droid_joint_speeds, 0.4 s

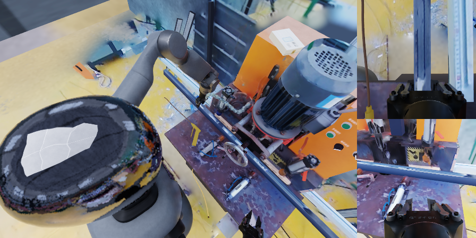R joints -124 56 59 136 34 -31 -14, 330 -295 154, 77 25 -59, 30 -95 -1, 33. L joints 142 61 -45 -72 118 -12 -39, 528 356 24, -2 8 -100, 100 9 -1, 35. Camera 52 -110 1016, 26 40 -88, 84 -54 0

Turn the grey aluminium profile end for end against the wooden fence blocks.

[0.38, -0.30, -0.50, -0.05, 0.15, -0.13, 0.44, 1.00, 0.02, 0.01, -0.01, 0.01, 0.00, -0.01, 0.00, 1.00]
